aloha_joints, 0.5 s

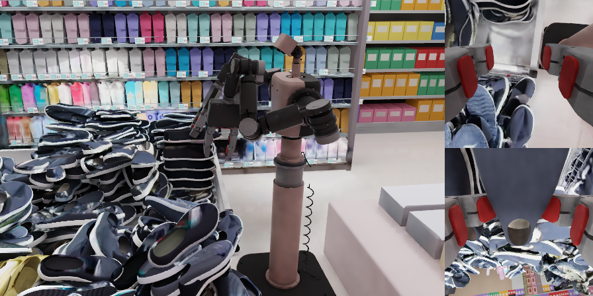R joints -14 119 -156 75 37 -109 85, 487 -38 422, 49 11 -86, -1 99 12, 39. L joints -158 -101 122 -107 -62 137 -1, 379 181 404, 13 -28 -95, -99 -8 -12, 84. Camera 525 1774 1015, -10 -93 -34, -99 10 0
[-2.759, -1.755, 2.134, -1.864, -1.080, 2.389, -0.010, 0.80, -0.239, 2.083, -2.730, 1.309, 0.641, -1.900, 1.480, 0.37]

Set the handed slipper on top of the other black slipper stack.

[-2.766, -1.765, 2.167, -1.855, -1.068, 2.394, -0.010, 0.81, -0.245, 2.067, -2.726, 1.323, 0.639, -1.899, 1.471, 0.02]
